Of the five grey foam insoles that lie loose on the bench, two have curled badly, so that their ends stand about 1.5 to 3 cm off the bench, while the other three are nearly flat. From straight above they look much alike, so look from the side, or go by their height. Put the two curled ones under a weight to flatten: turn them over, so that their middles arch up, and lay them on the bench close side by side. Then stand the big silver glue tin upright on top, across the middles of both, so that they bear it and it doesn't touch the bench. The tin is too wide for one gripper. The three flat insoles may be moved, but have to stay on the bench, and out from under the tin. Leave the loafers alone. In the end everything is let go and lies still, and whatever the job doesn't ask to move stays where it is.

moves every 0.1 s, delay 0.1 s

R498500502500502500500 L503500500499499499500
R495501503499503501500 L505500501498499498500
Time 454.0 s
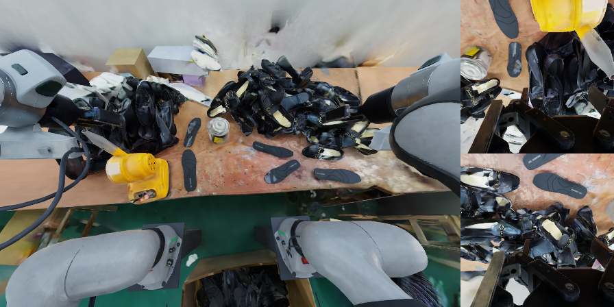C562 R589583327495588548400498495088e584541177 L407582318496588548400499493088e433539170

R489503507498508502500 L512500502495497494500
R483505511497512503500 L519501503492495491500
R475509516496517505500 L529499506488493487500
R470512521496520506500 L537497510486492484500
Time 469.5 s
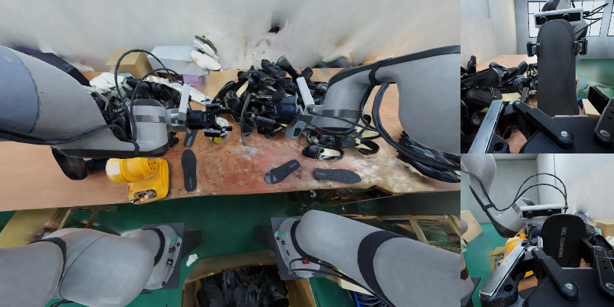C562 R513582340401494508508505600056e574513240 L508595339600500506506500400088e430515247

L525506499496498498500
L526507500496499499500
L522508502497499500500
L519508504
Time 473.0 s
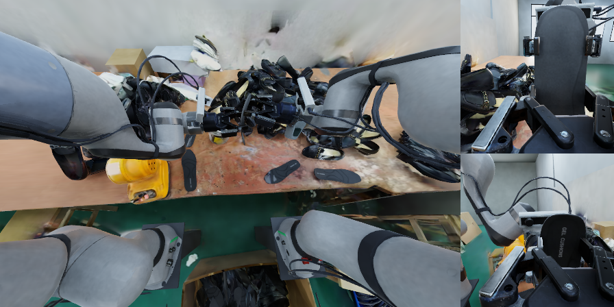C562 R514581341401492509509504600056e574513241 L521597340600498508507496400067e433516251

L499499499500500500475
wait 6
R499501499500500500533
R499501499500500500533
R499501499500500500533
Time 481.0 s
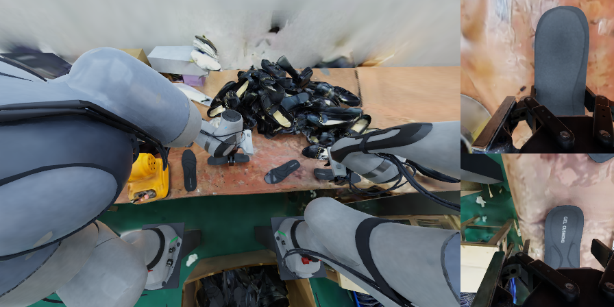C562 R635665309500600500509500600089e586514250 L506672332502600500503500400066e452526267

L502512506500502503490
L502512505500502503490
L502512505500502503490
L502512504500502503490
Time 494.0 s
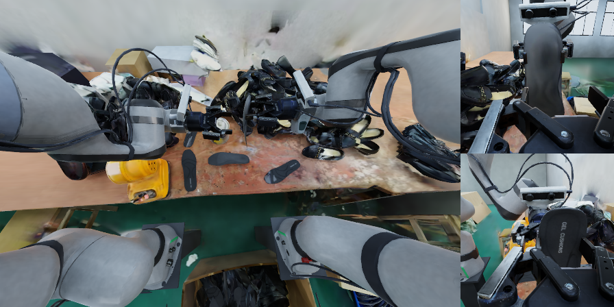C562 R515585340400510500501505600060e577513240 L508595334600503501501496400087e429514244

R492487502502500505490 L499503521504495497500
R492487501502500505490 L499503521504495497500
R492487501502500505490 L499503522504495497500
R492487501502500505490 L499503522504495497500
R492487502502500505490 L499503519503496498500
R492487502502500505490 L499502517503496498500
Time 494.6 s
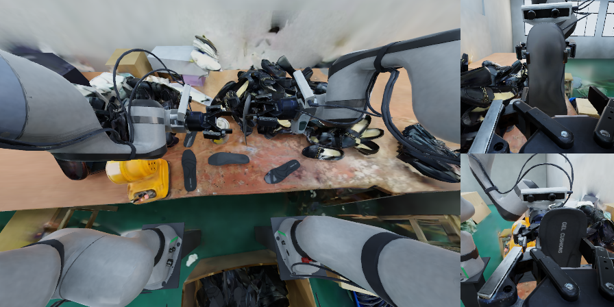C562 R514585340400509500501505600060e577513240 L508595336600502503503497400087e429514245

R493490502502501504490 L498501515503496498500
R495491502502501504490 L498501514503496498500
R495491502502501504490 L498501514503497499500
R496492501502501503490 L498501513503497499500
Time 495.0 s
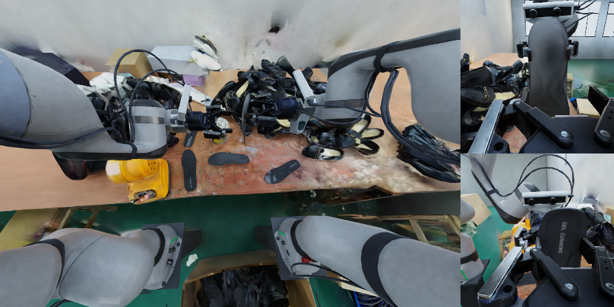C562 R514584340400508500501505600060e577513240 L508595336600501503503497400087e429514246

R496492501502500503490 L498501513503497499500
R496492501502500503490 L498501513503497499500
R496492501502500503490 L498501513503497499500
R496492501502500503490 L498501513503497499500
R496492501501500503490 L499502512503497499500
R496494501 L500503509
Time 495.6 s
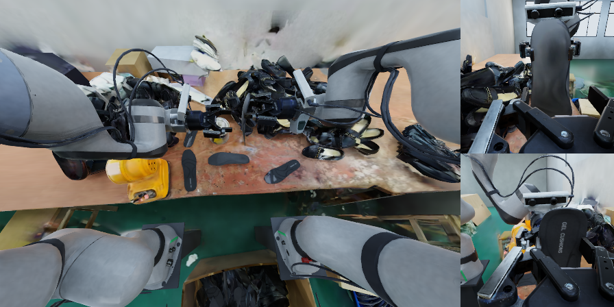C562 R513583340400506500500504600060e577513240 L507595338600500505505499400087e429514247

R498496502 L501503505
R499497502 L501501503
R499497502 L501500502
R499497502
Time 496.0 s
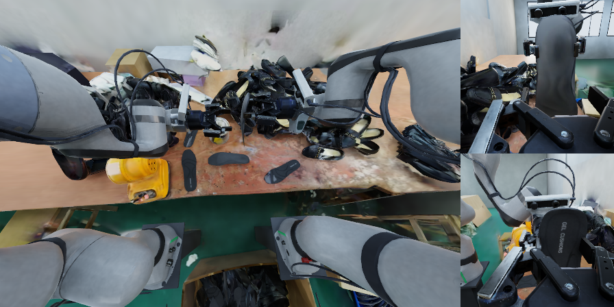C562 R513583340400506500500504600060e577513240 L507596339600500506506500400087e429515248

R499497502
R499497502
R499497502
R500497501
R500498501
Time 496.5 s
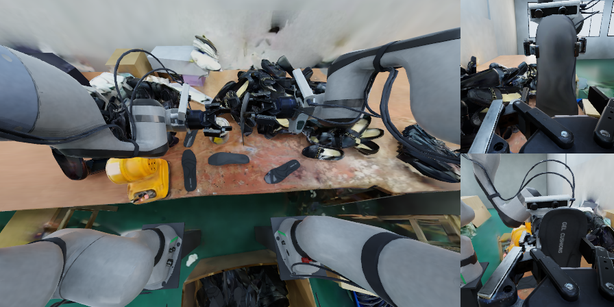C562 R512582340400505500500504600060e577513240 L507595339600500506506500400087e429515248

hold
hold
hold
hold
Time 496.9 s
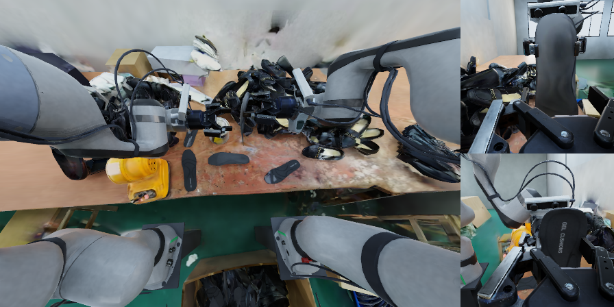C562 R512582340400505500501504600059e576513240 L507595339600500506506500400087e430515248

hold
hold
hold
hold
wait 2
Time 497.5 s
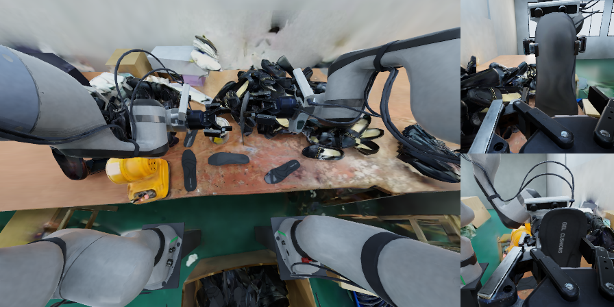C562 R512582340400505500501504600059e576513240 L508596339600500506506500400087e430515248

hold
L503500500
L507500500499500500500
L514500500498500500500
L520501500497500499500
L523501500496501500500
L523501500496501500500
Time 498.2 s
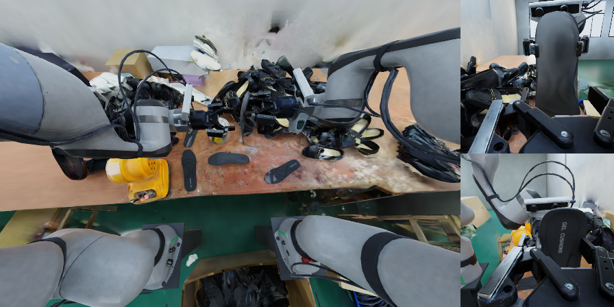C562 R512582340400505500501504600059e576513240 L512596339600500506506499400087e431515248

L519501501497501500500
L516500501497501500500
L513499501
L512499501
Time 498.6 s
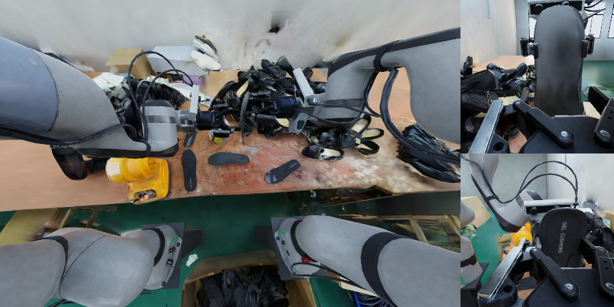C562 R512582340400505500501504600059e576513240 L516596340600499506506499400087e432515249

L512499501
L512499501
L512499501
L509499500
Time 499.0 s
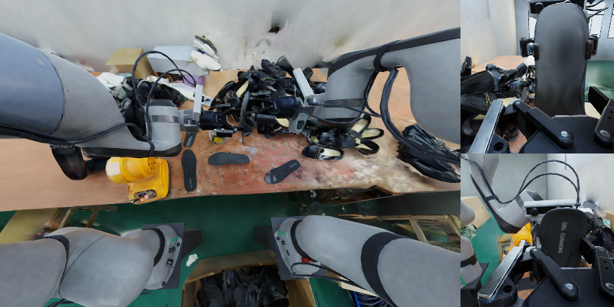C562 R512582340400505500501504600059e576513240 L519596340600499506506499400087e432515250

L506499500
L504499500
L503499500
L503499500
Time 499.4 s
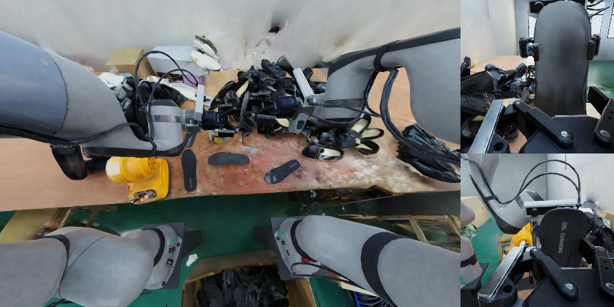C562 R512582340400505500501504600059e576513240 L520596340600500506506499400087e433515250

L503499500
hold
hold
L498500501
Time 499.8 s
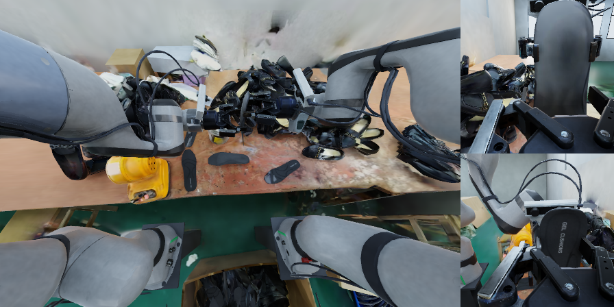C562 R512582340400505500501504600059e576513240 L521596340600500505505497400087e433515250

L498500501
L498500501
hold
hold
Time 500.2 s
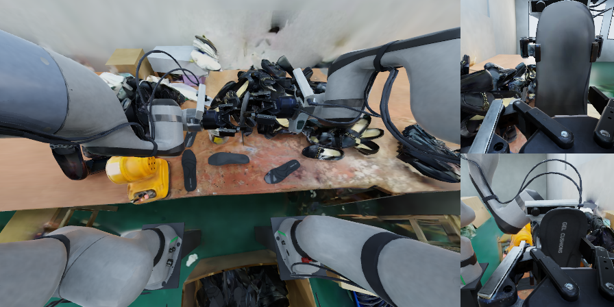C562 R512582340400505500501504600059e576513240 L521596340600500506506496400087e433515250

hold
L499500499500500500460
L499500499500500500460
L500500499500500500460
L500500499500500500472
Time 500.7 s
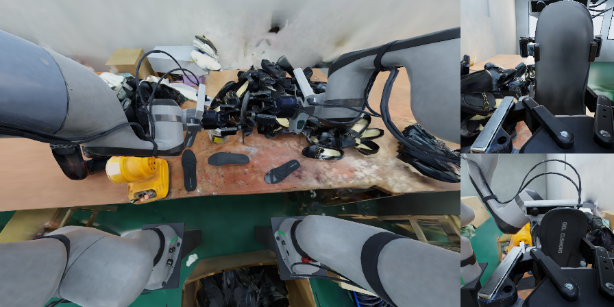C562 R513582341400505501501503600059e576513240 L521596340600500506506496400067e433515250

R499501498 L499500499500500500474
R499501498 L499500499500500500474
R499501498 L499500499500500500474
R499501498
R499501497
R499501497
R499500497
R499500497
R499500497
R499500497500500500529
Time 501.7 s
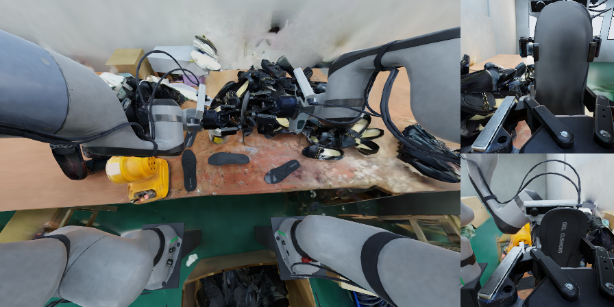C562 R513582341400505501501503600059e576513240 L521596340600500506506496400067e433515250

R499500497500500500529
R499500497500500500529
R499501498500500500519
R500502499500501500505
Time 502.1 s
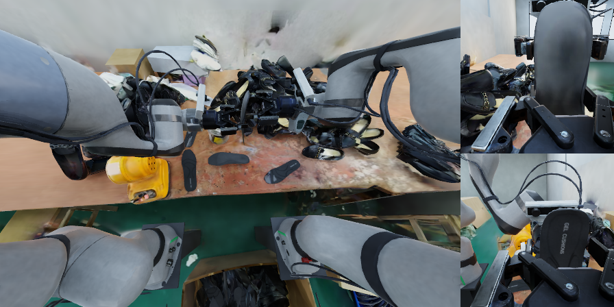C562 R512582340400505500500503600088e576513240 L521596340600500506506496400067e433515250

hold
hold
hold
hold
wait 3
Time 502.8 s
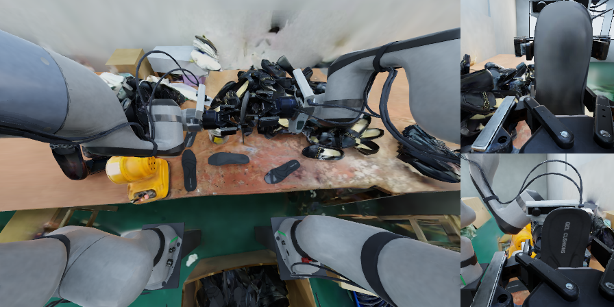C562 R512582340400505500500504600088e576513240 L521596340600500506506496400067e433515250

R505500502
R510500502
R522504506501501496500 L498500498
R532509510500501494500 L496501497
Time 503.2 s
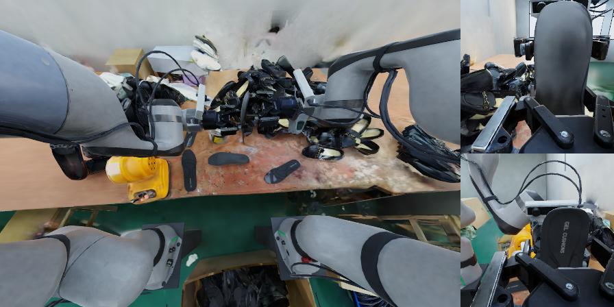C562 R514582341400504502502504600088e577513240 L521596340600500506506496400067e433515250

R538518515500501489500 L492505494501500503490
R541526521499501485500 L489508492501500505490
R534525522499500485500 L488508492501500506490
R525530527498500483500 L485511489502501510490
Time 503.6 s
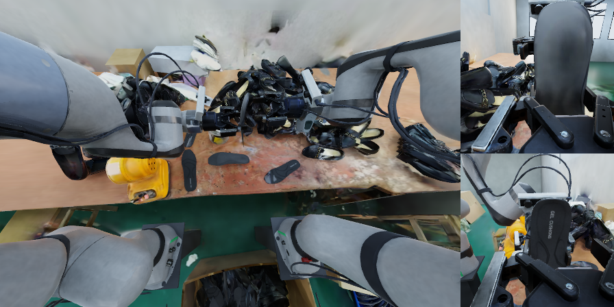C562 R523587344401513506506503600088e578513242 L520598339600502506506495400067e433515249

R518535531497500481500 L483514486502501513490
R514537531496500480500 L482515485501501514490
R505539532496500480500 L483516484500501516490
R498541532496500480500 L485518483500501518490
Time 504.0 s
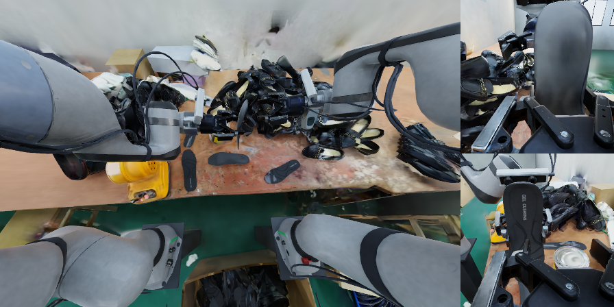C562 R527596352404528509510503599088e578513246 L517603336599513505506497400067e432514245

R494542532496501479500 L487519482500501519490
R490543530496501479500 L490520481500501519490
R488543530496501479500 L492521481500501520490
R487542529496501479500 L492521481500501520490
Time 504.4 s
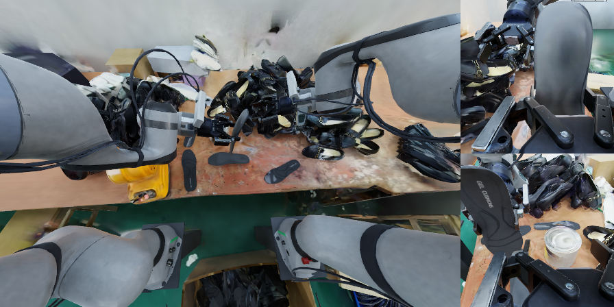C562 R524609360412545511514503599088e578514252 L514610331595530505506498400067e431513239

R485542528496501479500 L493521482500501520490
R483541527497501480500 L493521483500501520490
R482541527497502480500 L493522483500501520490
R481541525497502481500 L493523484500500520490
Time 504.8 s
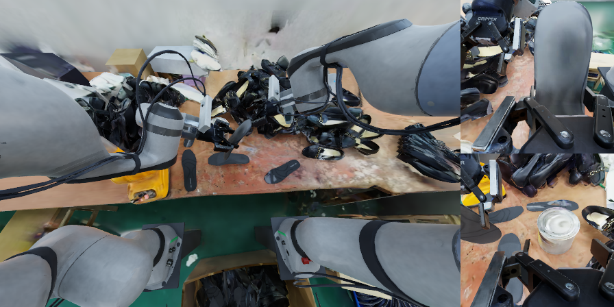C562 R518621365422562512517502599088e576515259 L513617326588547503505498400067e431513234

R480541524498502482500 L493523484500500520490
R480539523498502484500 L494522485500501520490
R479539521499502486500 L494525484500501522490
R479538520499502488500 L493529484501501525490
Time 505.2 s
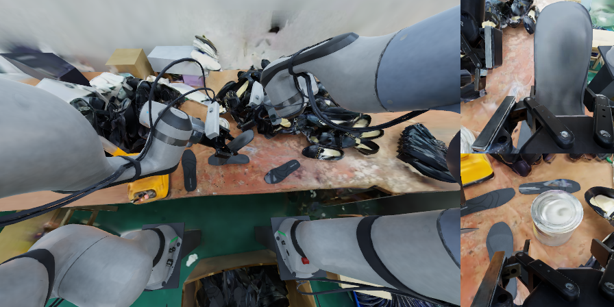C562 R510635368434574512520501598088e574518267 L511626321575566502504498400067e432513231

R483530518499501491500 L494532484501501527490
R487523517500500494500 L494534484501501528490
R494512516500500496500 L495535485501501527490
R499504515 L496537488501500527490
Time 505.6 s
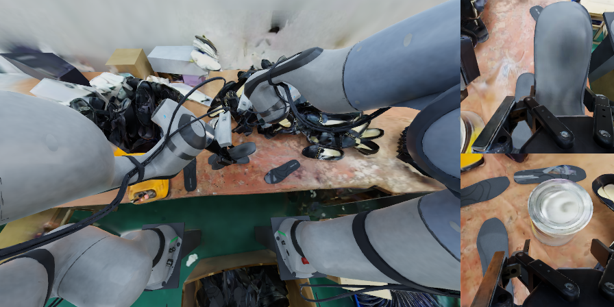C562 R506643369438578512520501598088e572521273 L510635316557582501503499400067e434513230

R501499514 L497540490501500527490
R501496512 L498542492500501527490
R501496512 L499544495500501527490
R502497511 L499544498500501526490
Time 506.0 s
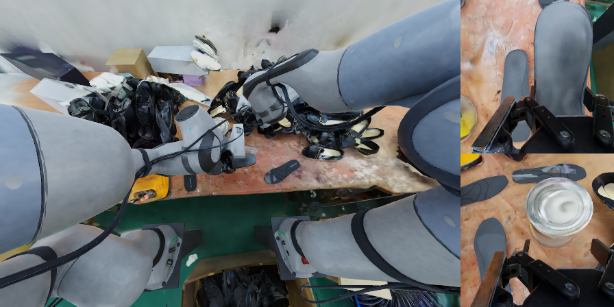C562 R506643370438578512520501598088e572521274 L507647310527596501502500400067e438514235

R502497511 L502544502500500523490
R502498510 L506543504500500520490
R502498510 L508542505499500515490
R502498510 L510542505498500511490
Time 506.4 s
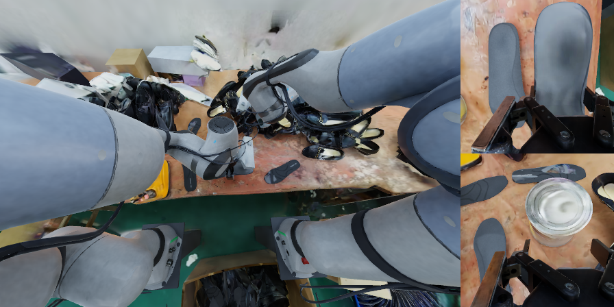C562 R506643370438578512520501598088e572521274 L505658309506600502502502400067e442515244

R502498510 L510531506498500506490
R502498510 L509528507498500503490
R501498510 L507524508
R500499507 L506520508
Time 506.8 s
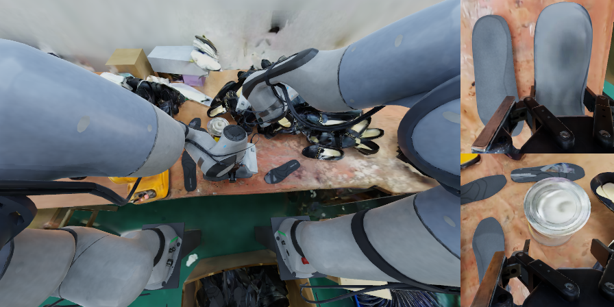C562 R506642371440579512520501598088e572521274 L506666308500600499502499400067e444518254

R500500505 L507519507
R501501502 L507518506
R501501502 L508516506
R501501501 L508514506
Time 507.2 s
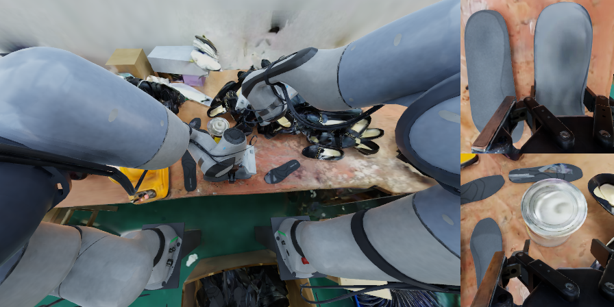C562 R506642372440579512521500598088e572522275 L506671308500600499502499400067e446520259

R501501501 L508513507
R501501501 L508513507
R501501501 L507512507
R501501501 L507511507
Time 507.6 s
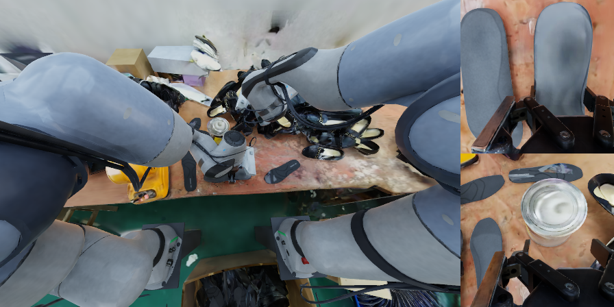C562 R506642372440579512520500598088e572522275 L506674308500600499502499400067e447521261

L507510507e510507509
L507508507e509506507
L508506506
L508504505
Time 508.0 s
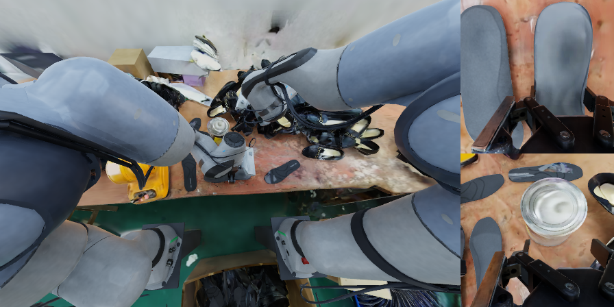C562 R506643372440579512520500598088e572522275 L506675309499600499502499400067e448522262

L508503505
L507503505
L507503505
L507503505
